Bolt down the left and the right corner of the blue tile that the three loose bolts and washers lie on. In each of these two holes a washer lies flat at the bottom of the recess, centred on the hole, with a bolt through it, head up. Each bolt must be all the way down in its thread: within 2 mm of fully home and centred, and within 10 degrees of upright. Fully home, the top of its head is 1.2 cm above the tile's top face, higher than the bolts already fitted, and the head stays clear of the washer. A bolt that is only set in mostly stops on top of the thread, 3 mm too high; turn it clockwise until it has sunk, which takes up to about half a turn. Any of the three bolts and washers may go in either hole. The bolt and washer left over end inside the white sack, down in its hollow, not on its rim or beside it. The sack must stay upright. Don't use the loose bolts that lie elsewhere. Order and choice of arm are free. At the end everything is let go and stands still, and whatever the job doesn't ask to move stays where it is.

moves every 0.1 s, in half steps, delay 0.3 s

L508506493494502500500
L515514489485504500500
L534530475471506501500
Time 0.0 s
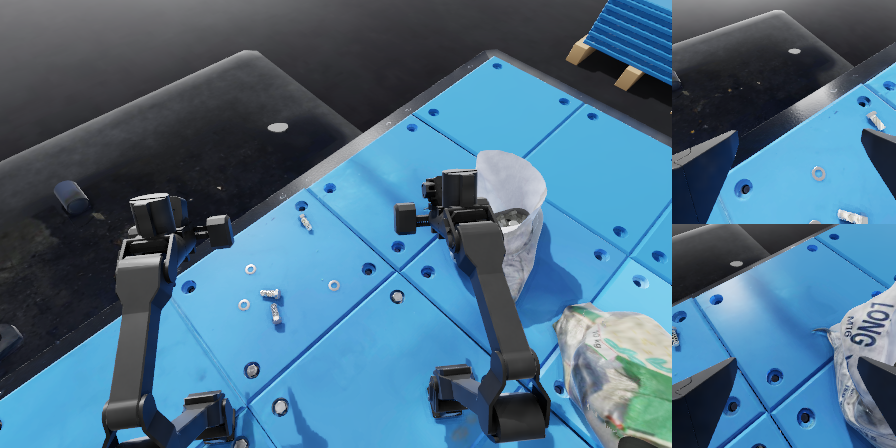C557 R548673372494568573600500509087 L421668360491565576599499512087

L550540466458510500500
L559544459452514500500
L560546457452514500500
L553540461458512498500
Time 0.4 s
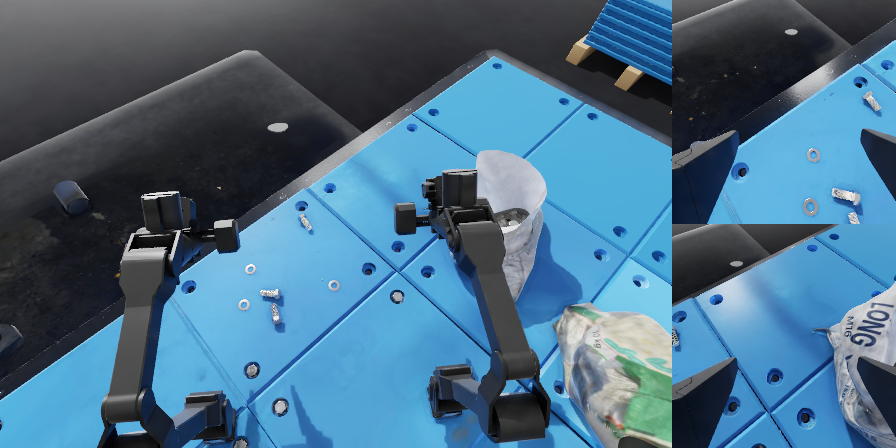C557 R548673372494568573600500509086 L426673356494575566600501509086

L544534468464512498500
L529524479477508499500
L519514486485506498500
L506506494493502498500
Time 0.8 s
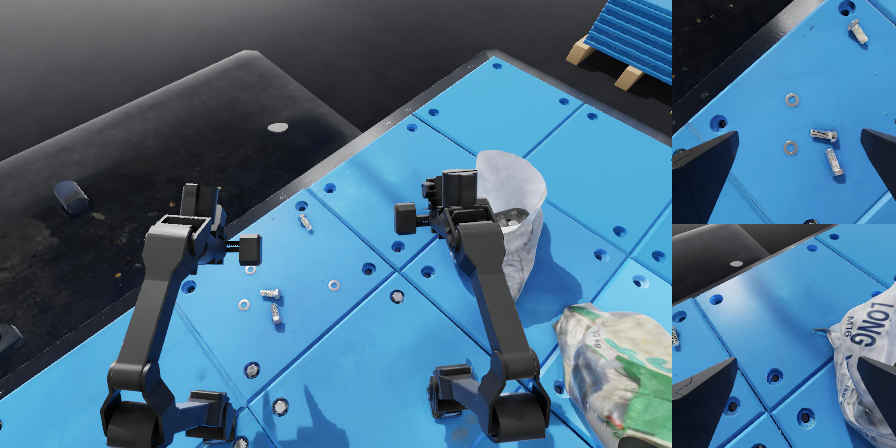C557 R548673372494568573600500509086 L437681348499592540600501500086

L504502499
hold
hold
L500514506496500501500
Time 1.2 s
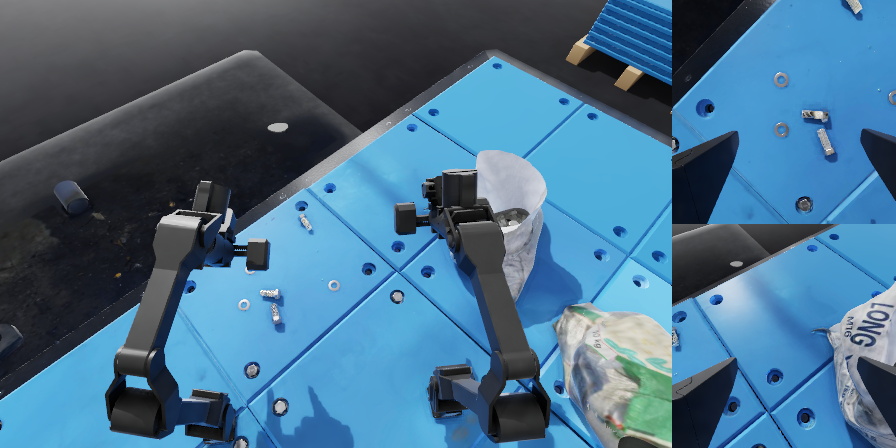C557 R548673372494568573600500509086 L441684346501595531600500496086

L496528516494500502500
L493560533486502502460
L491582547480502502460
L489600554475502501474
L490602555477502501500
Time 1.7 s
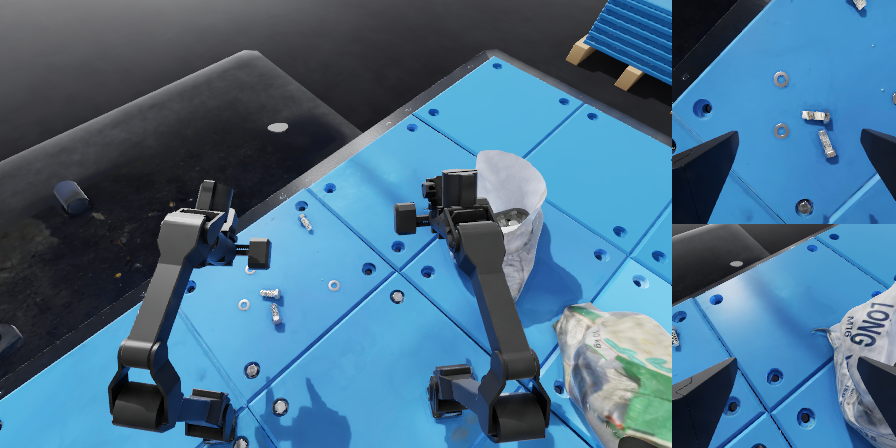C557 R548673372494568573600500509086 L440688348501596528600500496079

L491606553477502501510
L490606549480502502500
L493594538486502502500
L495582531490500501500
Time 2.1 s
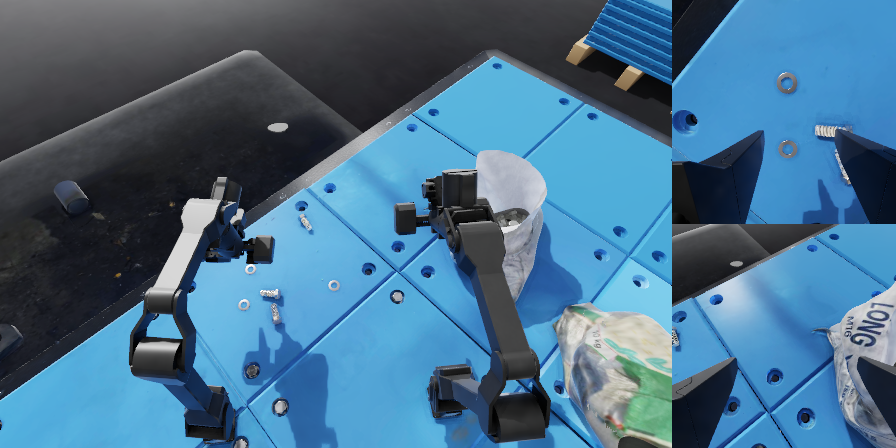C557 R548673372494568573600500509086 L438708358500599512600501495047

L498556515494500500500
L500536506
L501514502
L498506501
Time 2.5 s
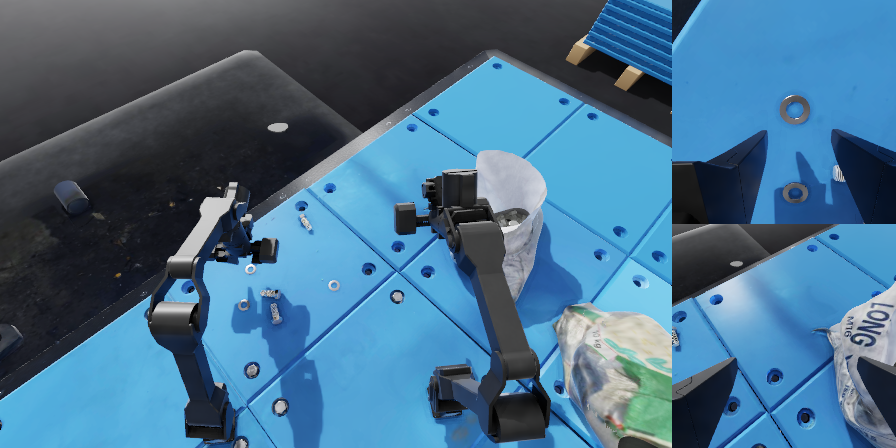C557 R548673372494568573600500509086 L437727365499600502600501494045

hold
hold
hold
hold
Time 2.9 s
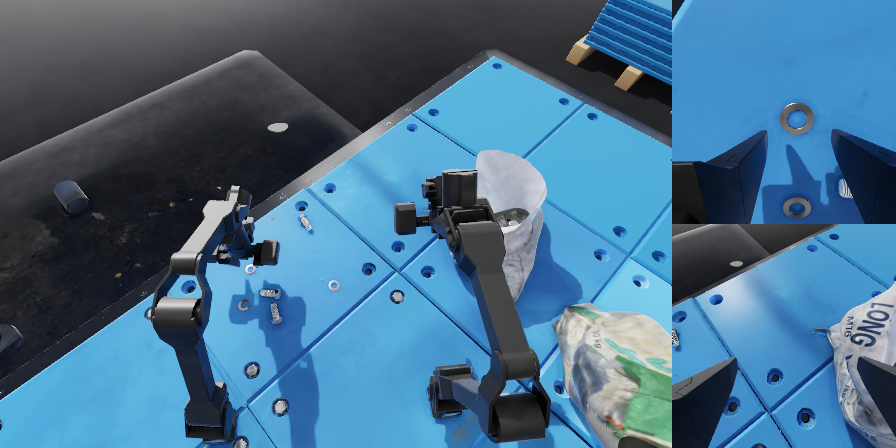C557 R548673372494568573600500509086 L437729365499600502600501494045

L501510504
L501520504
L499528504
L499528502
L500524500
L500518500
L500512500498500501494
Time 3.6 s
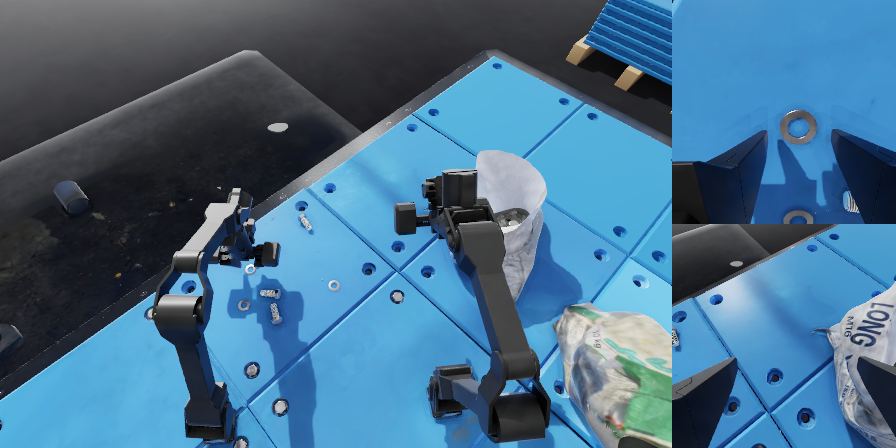C557 R548673372494568573600500509086 L437733366499600502600501494045

L500510500498500501494
L501504502500500500490
hold
L500502500499500498491
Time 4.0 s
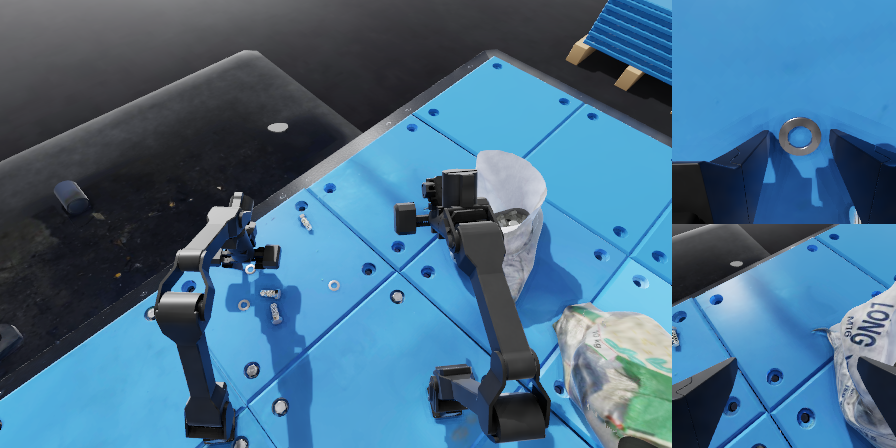C557 R548673372494568573600500509086 L437736366500600501600500494035

hold
L500500500500500500492
L500500500500500500493
L500500500500500500487
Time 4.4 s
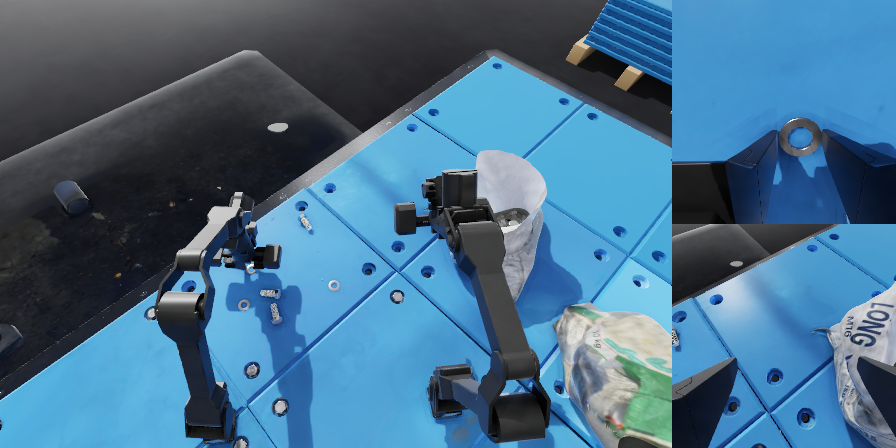C557 R548673372494568573600500509086 L437736366500600501600500494030

L500500500500500500488
L500500500500500500489
L500500500500500500490
L500500500500500500491
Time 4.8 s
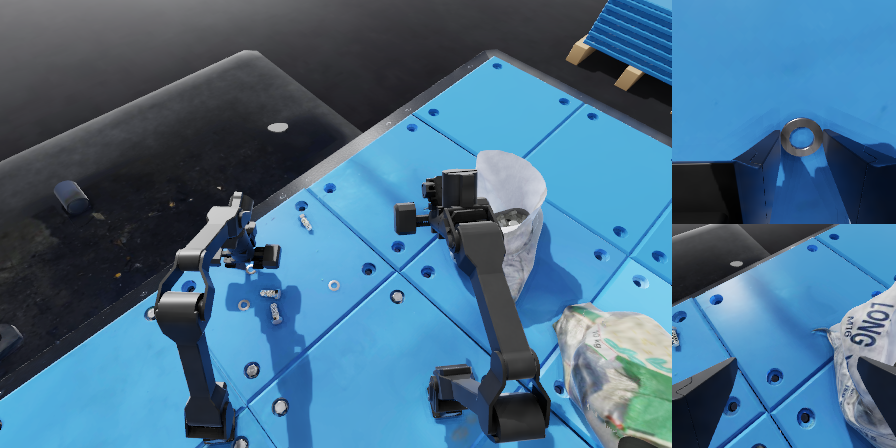C557 R548673372494568573600500509086 L437736366500600501600500494026

L500500500500500500491
L499482498
L497464497501498498490
L466440483501488498490
L437424471501478498490
L406442458500468500490
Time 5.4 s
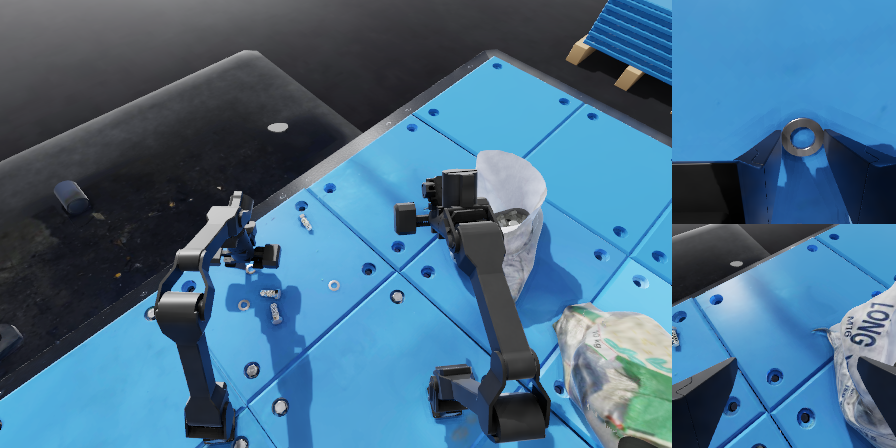C557 R548673372494568573600500509086 L436734366500600501600500494025

L391468452500464500490
L384494448500460500490
L384506448500460500490
L405526456499468498490
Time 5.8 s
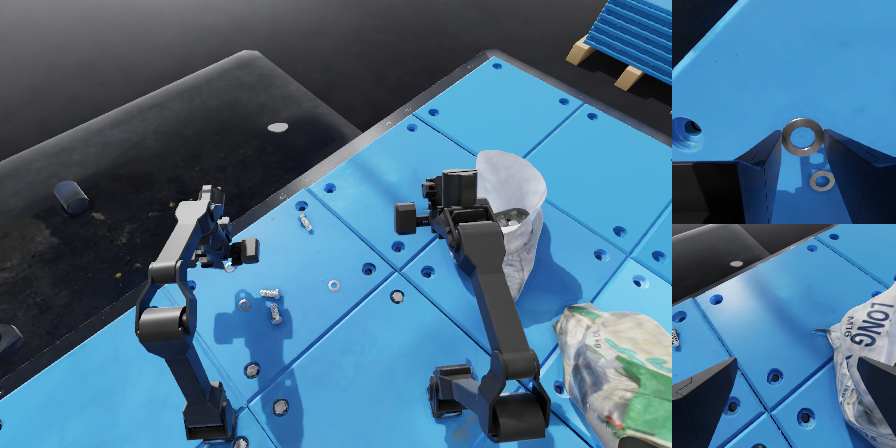C557 R548673372494568573600500509086 L423723360500600502599500510025

L423538467500474500490
L459536483500486500490
L483530493500494500490
L498516499
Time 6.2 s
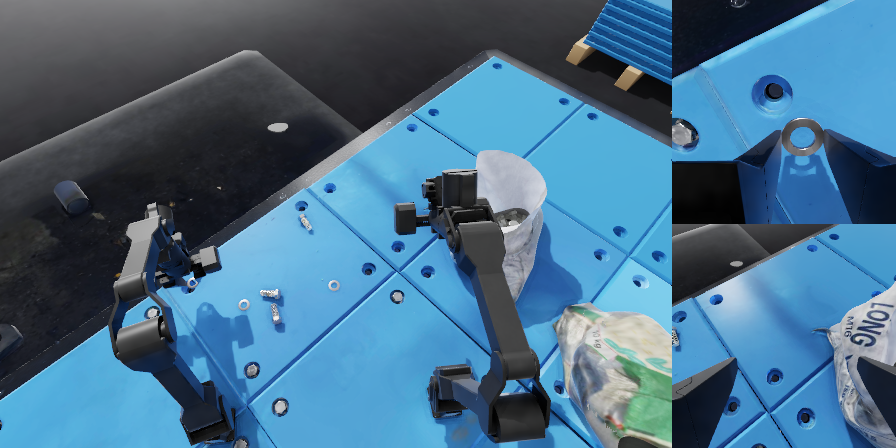C557 R548673372494568573600500509086 L402725350500600501594500535025

L499506498
hold
hold
hold
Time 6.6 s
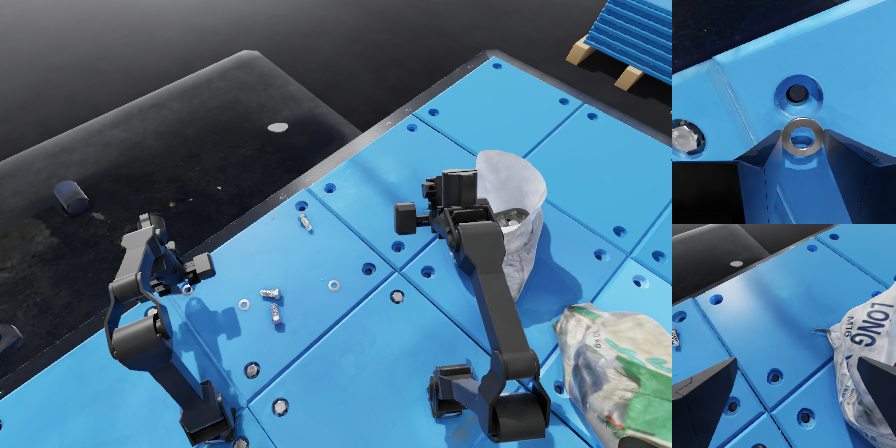C557 R548673372494568573600500509086 L398730348499600501592500539025

L495504512
L489512526
L489518526
L493522519
L495518512
L497512505
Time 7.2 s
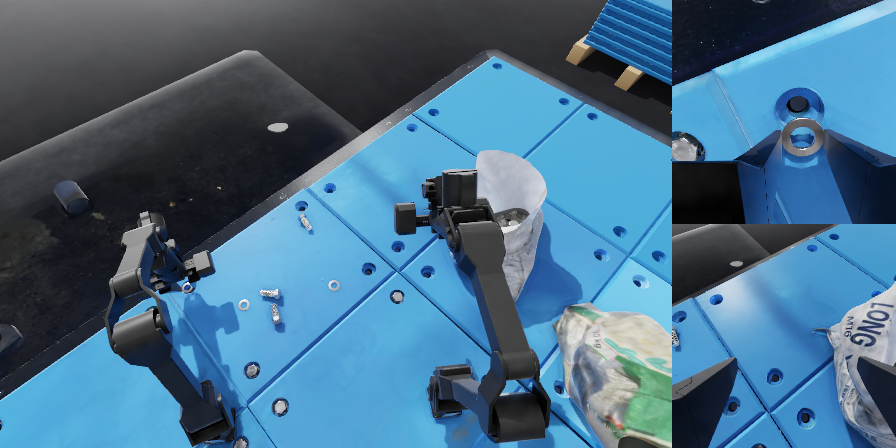C557 R548673372494568573600500509086 L397732351499600501592500539025

L499504502
hold
L501498502502500499514
L500498500502500499510
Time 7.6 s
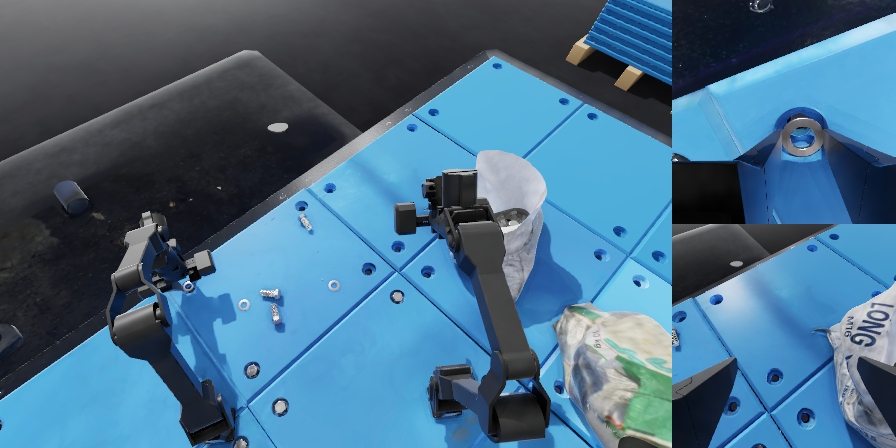C557 R548673372494568573600500509086 L396735353499600501592500539025

L500498500500500500512
hold
L501498502500500500505
hold
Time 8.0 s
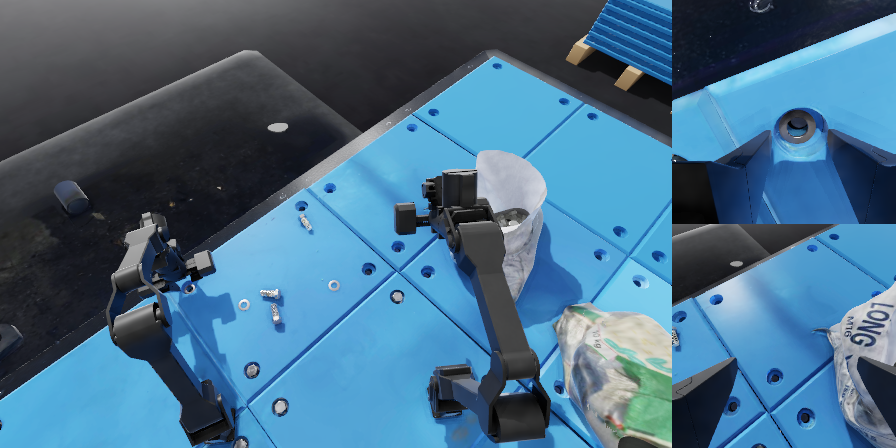C557 R548673372494568573600500509086 L396735353499600502592500539037

hold
hold
hold
L504484499500504500500
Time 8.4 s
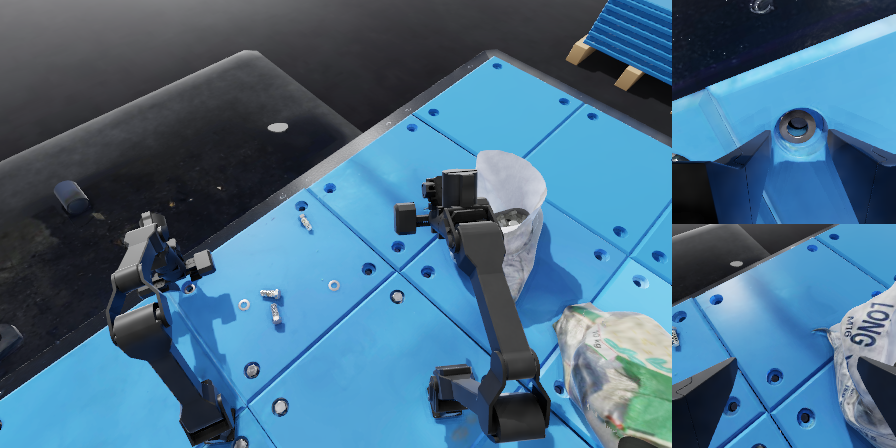C557 R548673372494568573600500509086 L396735353499600502592500539040

L505468496501506502500
L522448489505532503500
L538438482508558506500
L552448478509576508500
L558464476507582510500
L559476476508586512500
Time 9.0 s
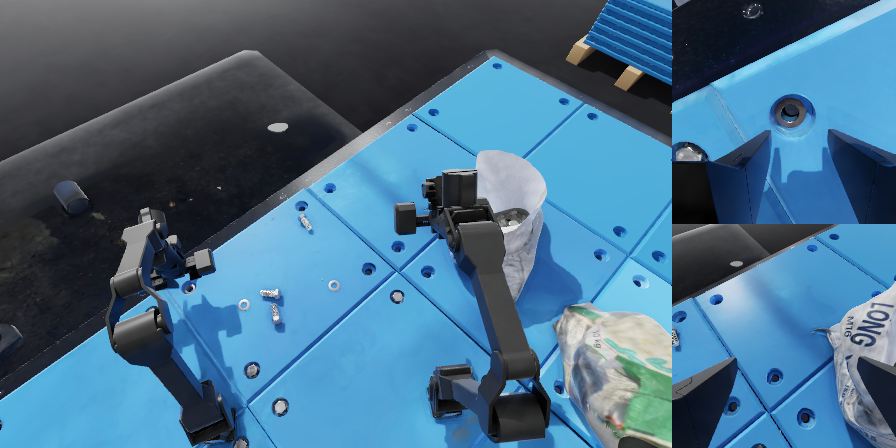C557 R548673372494568573600500509086 L399728352499600504597500526040

L558480476509586514500
L559486476507586517500
L558490476507584517500
L558492476508584519500
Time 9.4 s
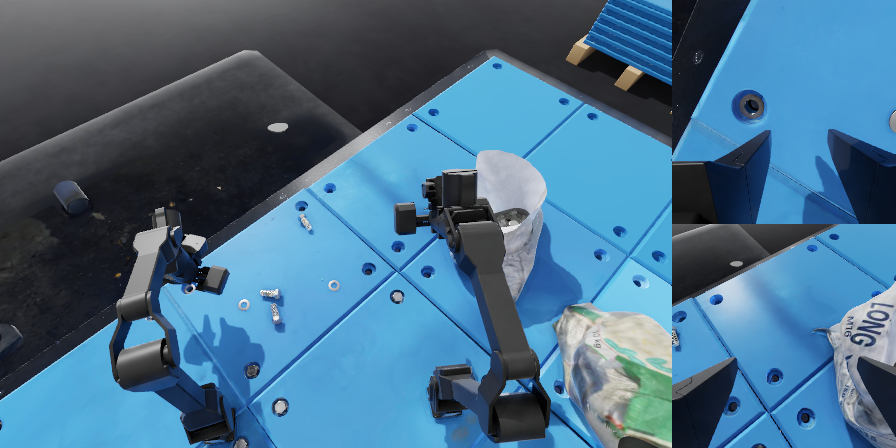C557 R548673372494568573600500509086 L410720348497599511595506469040

L558494476506584521500
L558496476505584524500
L558498476505584524500
L558498476506582525500
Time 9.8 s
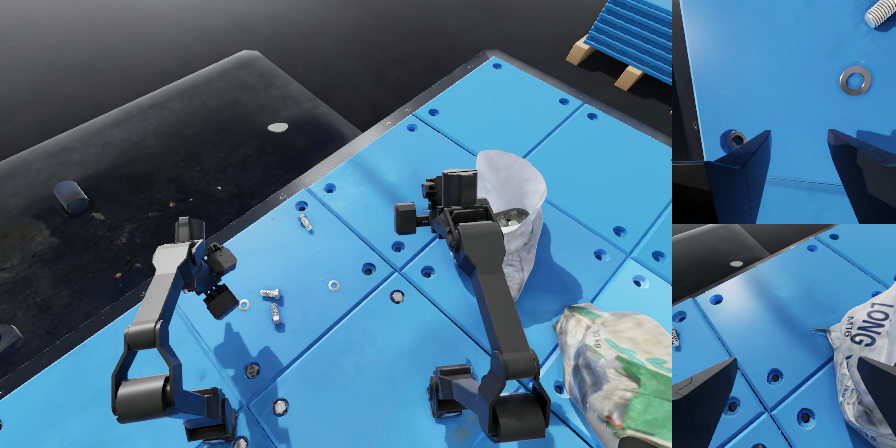C557 R548673372494568573600500509086 L422718343495598519560518422040

L558500476506582525500
L558500476504582528500
L557500474505582530500
L559500476506582532500
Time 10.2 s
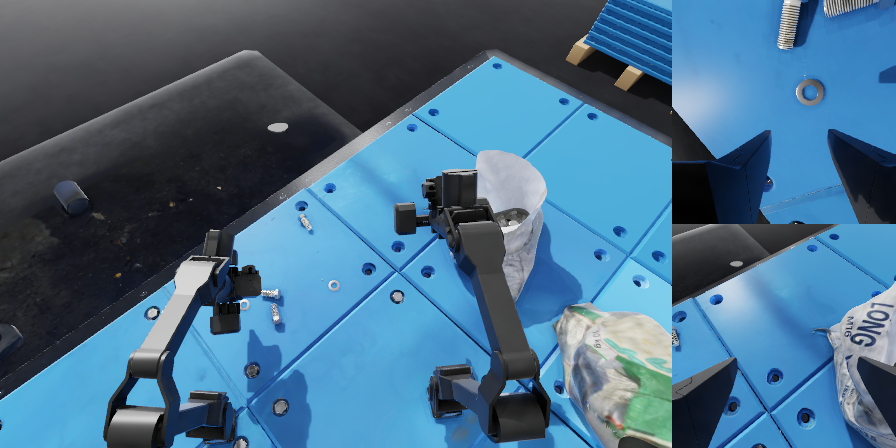C557 R548673372494568573600500509086 L434717338493596526504527404040

L558502476504580532500
L556506477502578535500
L556506477502578535500
L550510480501568531500
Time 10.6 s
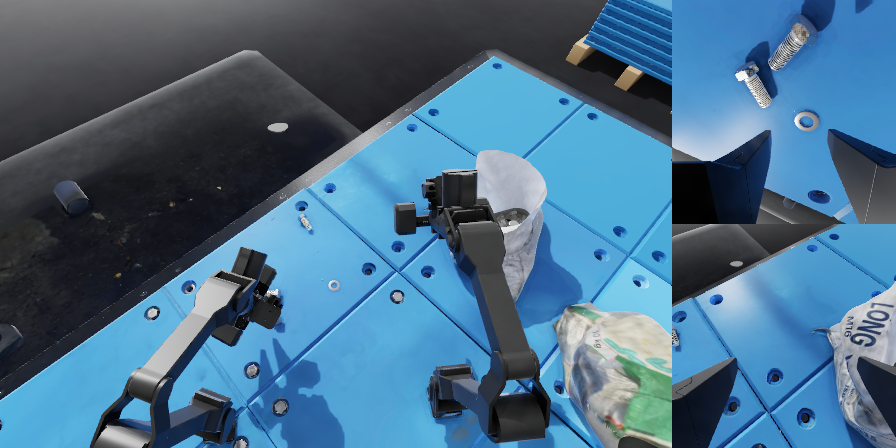C557 R548673372494568573600500509086 L445717334491594534446524419040

L541512485502556527500
L526516490501536518500
L515516493502522512505
L505510496499508504500
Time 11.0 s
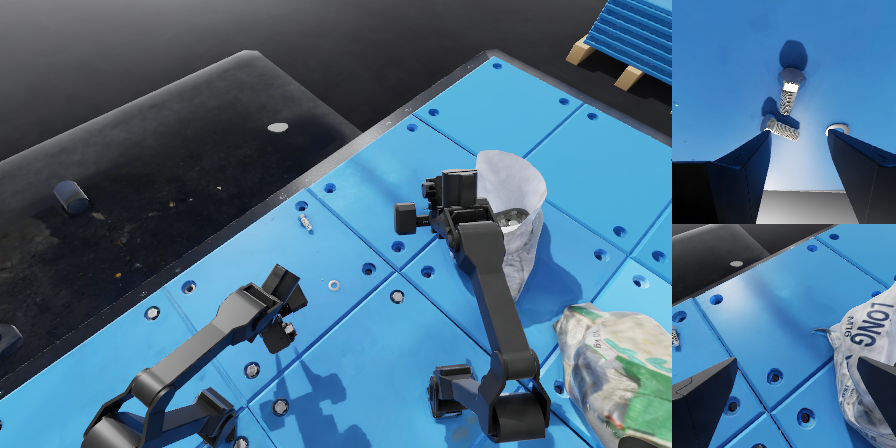C557 R548673372494568573600500509086 L456719330490591540410509457040

L499504498
hold
hold
hold
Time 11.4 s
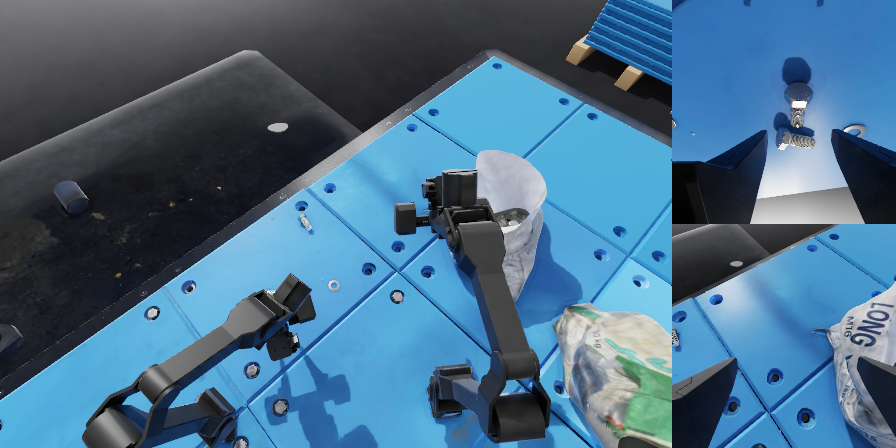C557 R548673372494568573600500509086 L459721328489590542405503470045

L498514501
L496528501
L498544501
L498552501501498502500
L500546500
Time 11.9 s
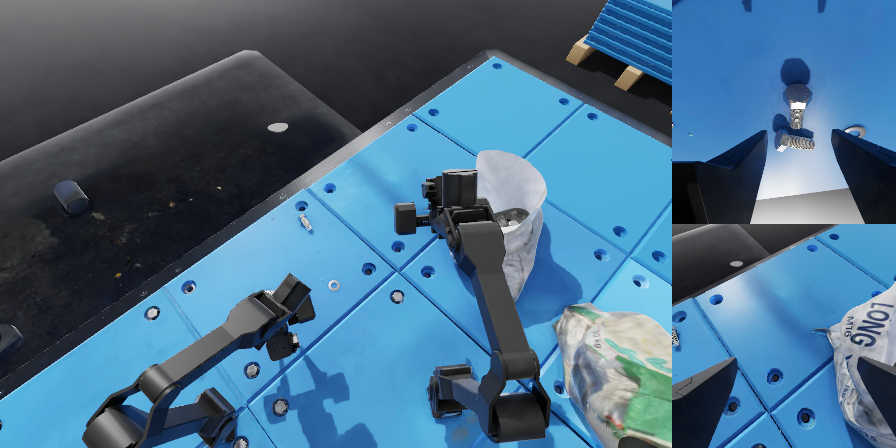C557 R548673372494568573600500509086 L458723329489590542405503470045

L500540500
L500528500
L500520500
L500508500498500501460
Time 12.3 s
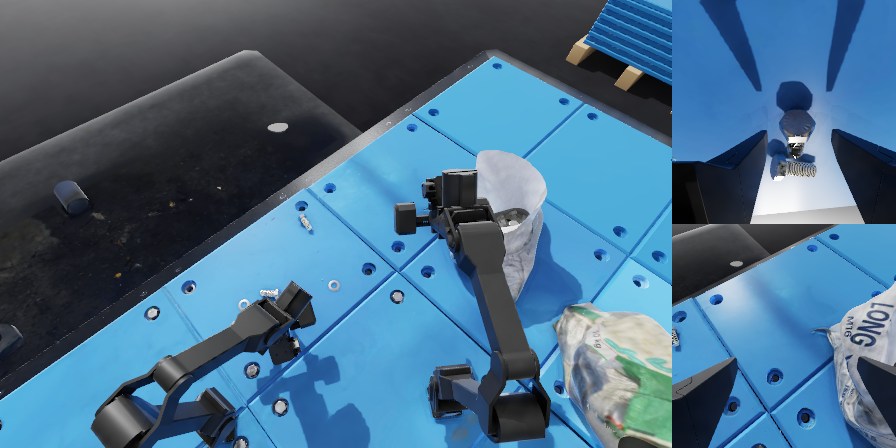C557 R548673372494568573600500509086 L458732329488590542405502469045

L500504500498500501460
L500502500500500500471
L500500500500500500478
L498502499500500500478
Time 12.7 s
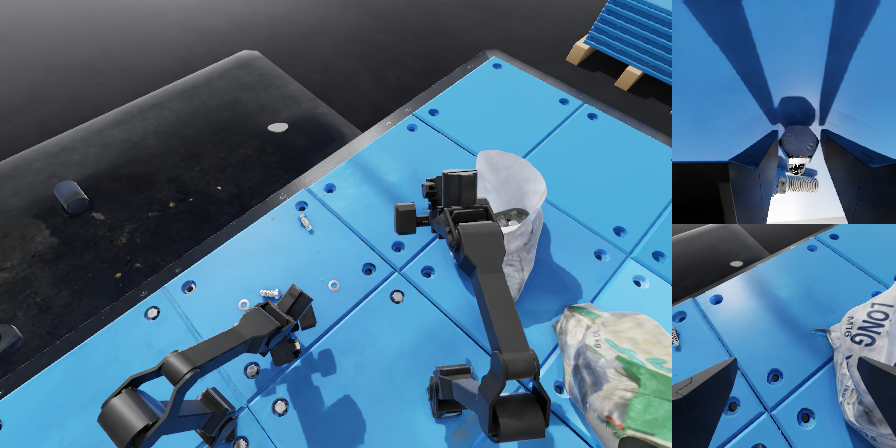C557 R548673372494568573600500509086 L458735329488590542405502469026

L499500498500500500478
L499502498
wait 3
L498482499
L496462499501496498490
L482430510509474489490
L465410515515454481490
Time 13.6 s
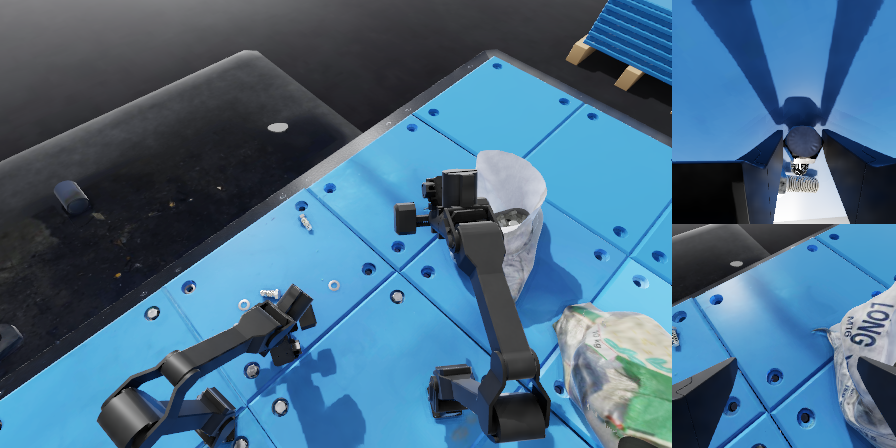C557 R548673372494568573600500509086 L458734329488590542405502469023

L448420522523434472490
L441438524527426467490
L437458528530422462490
L437466528531422459490
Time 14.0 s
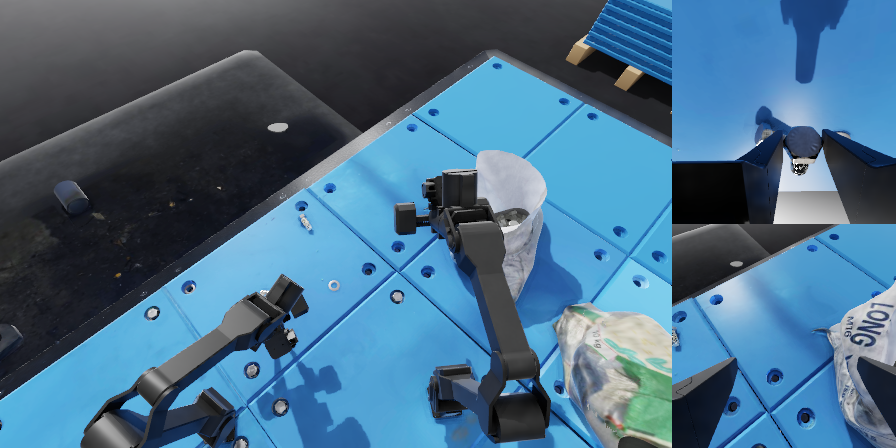C557 R548673372494568573600500509086 L453722330486589544414512450023

L437476528533422457490
L437482528534424454490
L437488528533426452490
L437488528535428452490
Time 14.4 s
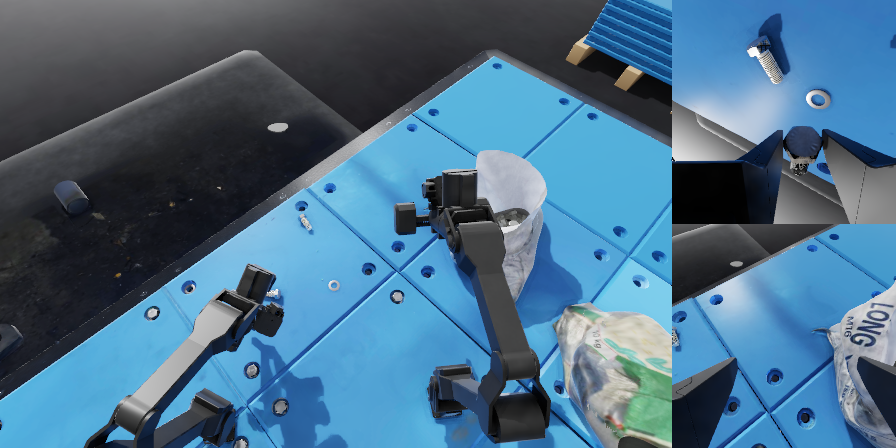C557 R548673372494568573600500509086 L441714335482582553458543420023

L437492528537430449490
L437494528539432448490
L437496526540434446490
L437496528539436444490
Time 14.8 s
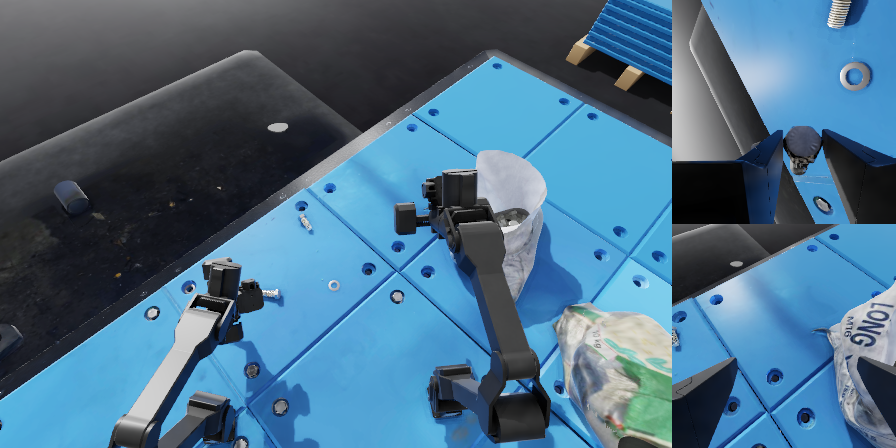C557 R548673372494568573600500509086 L428712341477575561518565427023

L437500528541438442490
L437504528543440441490
L437510528543444441490
L437514528542446439490
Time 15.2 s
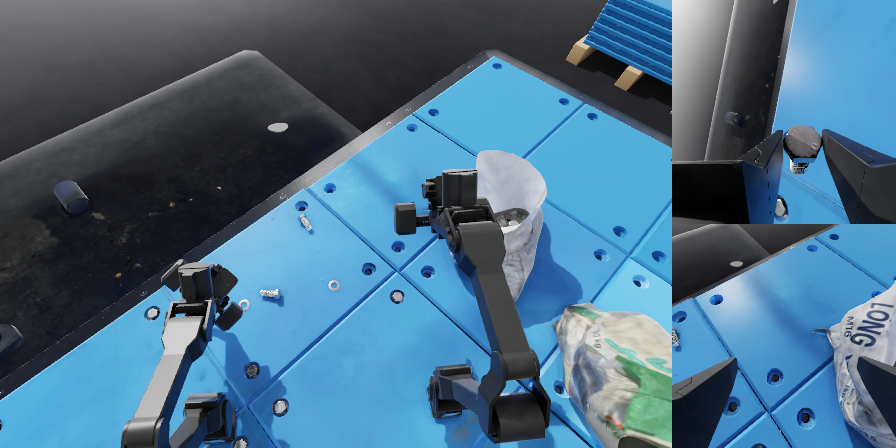C557 R548673372494568573600500509086 L415712346472567569569564466023

L443524526541452442490
L447530525538456447490
L460538519529468460490
L471544513522478468490
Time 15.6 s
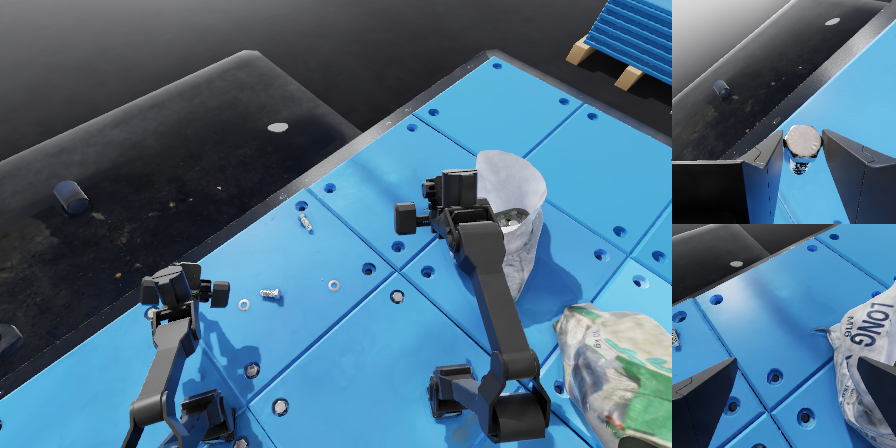C557 R548673372494568573600500509086 L403715351468558575594532515023

L485538507512490484490
L493526504506496494490
L497510505
hold
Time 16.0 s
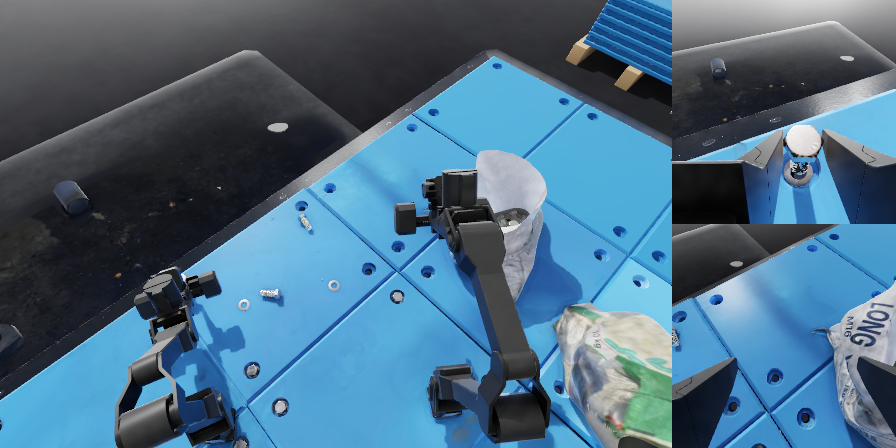C557 R548673372494568573600500509086 L396723354467553578592502538023

hold
L501496502
L501496502
hold
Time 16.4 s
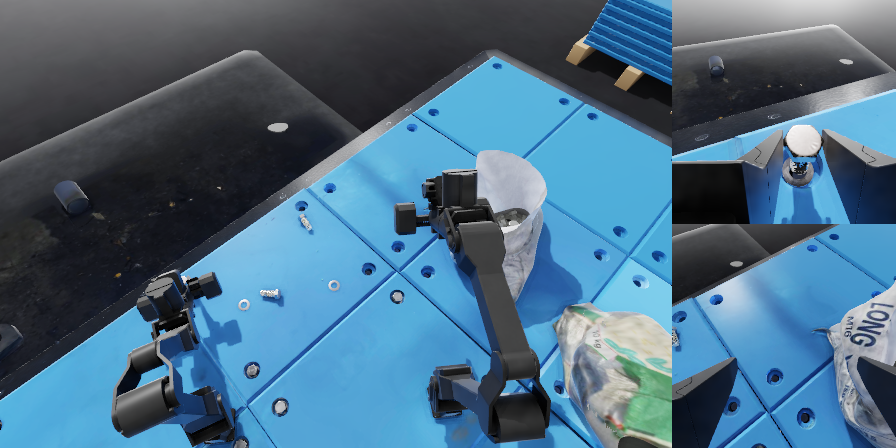C557 R548673372494568573600500509086 L395725354467552579592500539023

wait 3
L499504498
L498506499
L498510499
L500512500
L502512499
L500510500
L500510500
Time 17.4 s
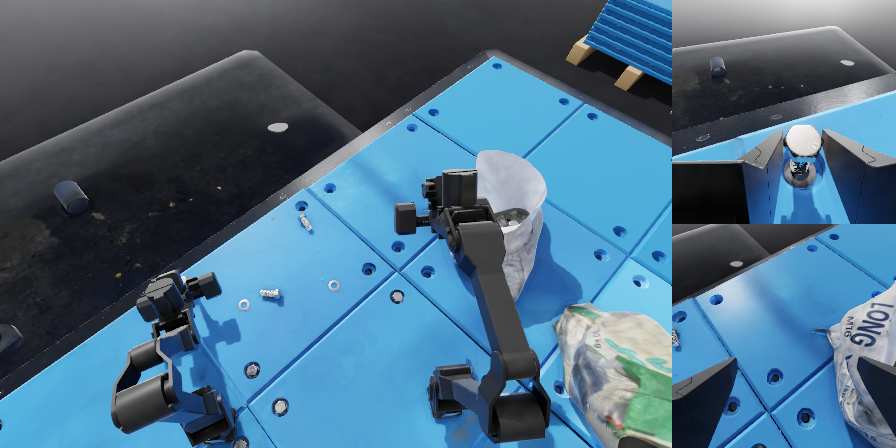C557 R548673372494568573600500509086 L395726354466551579592500539023

L501510502
L502510499
L502508499
L500508500
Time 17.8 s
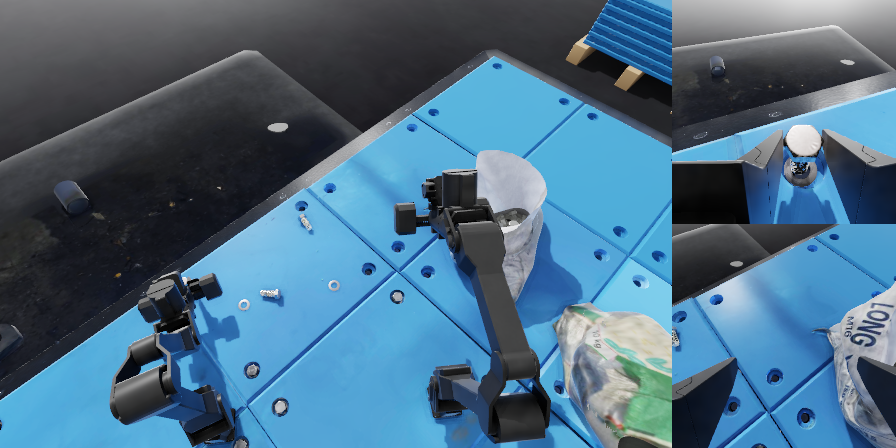C557 R548673372494568573600500509086 L395728354466551579592500539023

L500510500
L500510500
L500510500
L502510499
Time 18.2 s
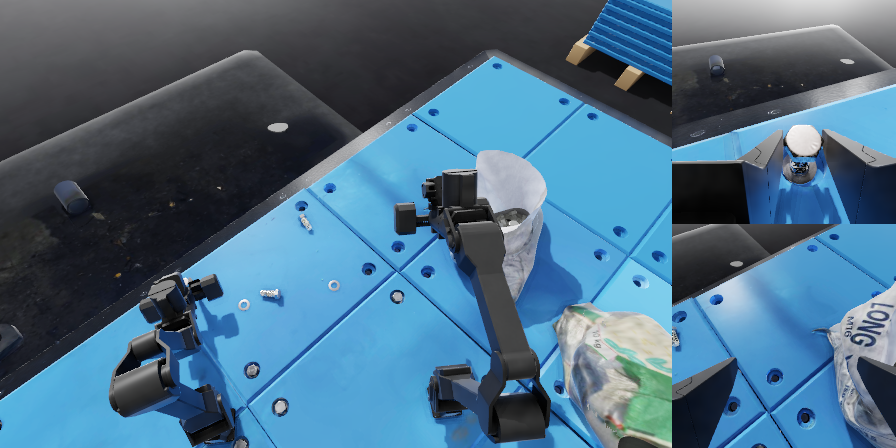C557 R548673372494568573600500509086 L395729354466551579592500539023

L502510499
L500512500
L500512500
L502508499
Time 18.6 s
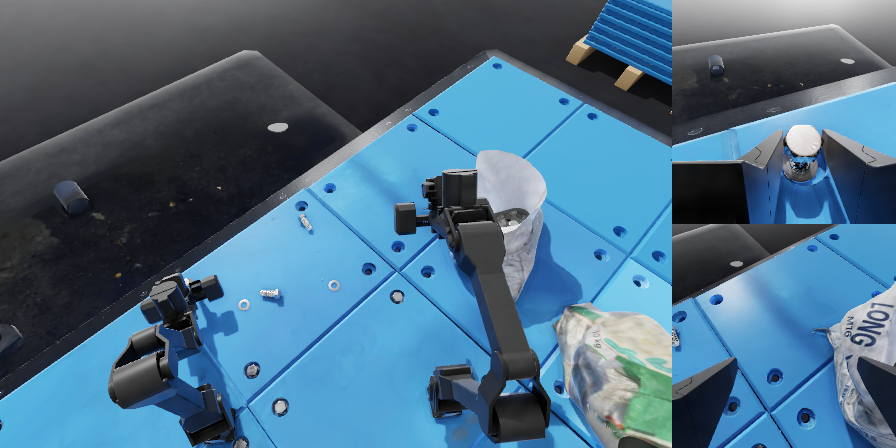C557 R548673372494568573600500509086 L395731355466551579592500539023

L501502498498500499514
L501502498498500499512
L499500498500500500521
L500500500500500500507
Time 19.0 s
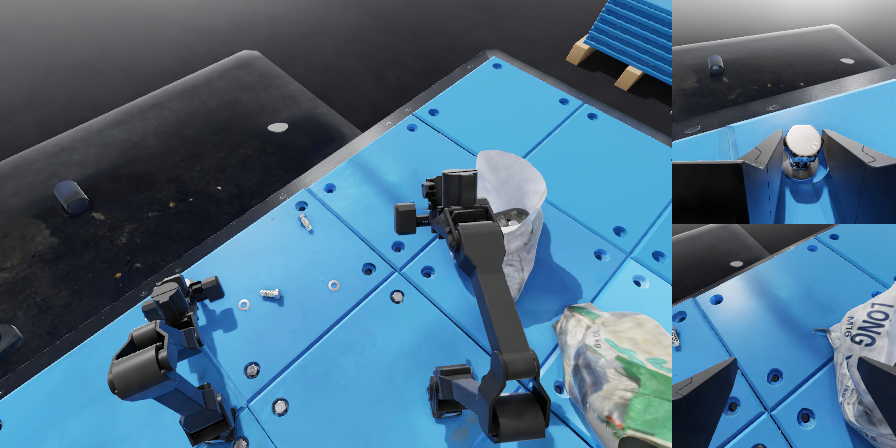C557 R548673372494568573600500509086 L395732355466551579592500539023

L501502498500500500506
hold
hold
hold
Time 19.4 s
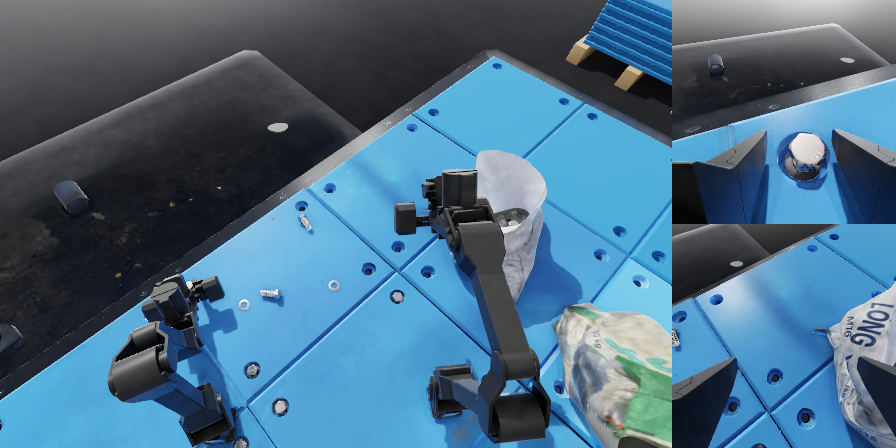C557 R548673372494568573600500509086 L395732354466551579592500539045

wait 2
L500500500496494487500
L501496502493488477500
L500492500485472452500
L502490499478460436500
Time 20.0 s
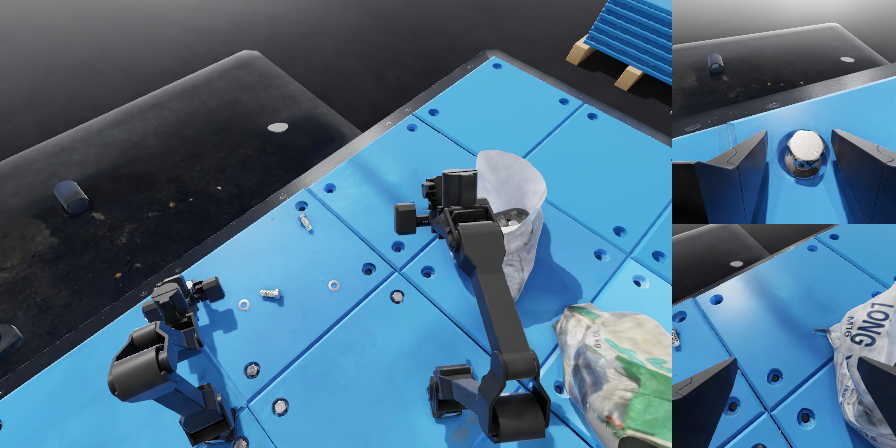C557 R548673372494568573600500509086 L395733354467552579592499539045

L501494498471446427500
L502494499470440430500
L502498499467434435500
L503502497465430440500
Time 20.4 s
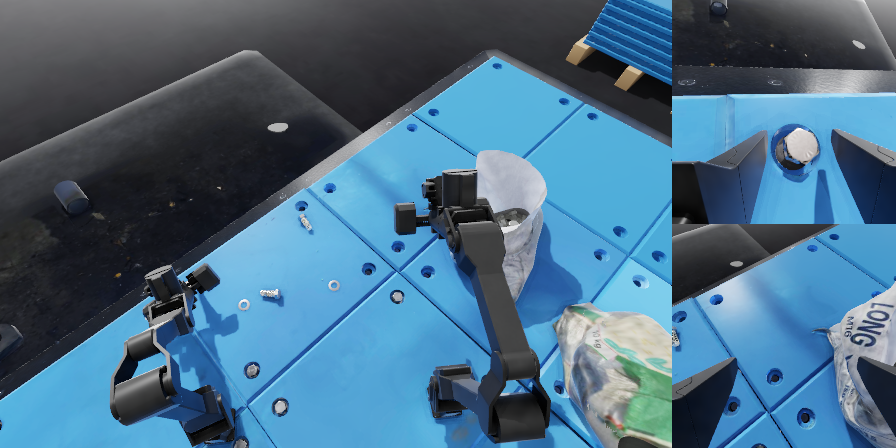C557 R548673372494568573600500509086 L395732354474575561572473564045

L501504498463428448500
L504506499461424453500
L502510499462432466500
L502510499467442473500
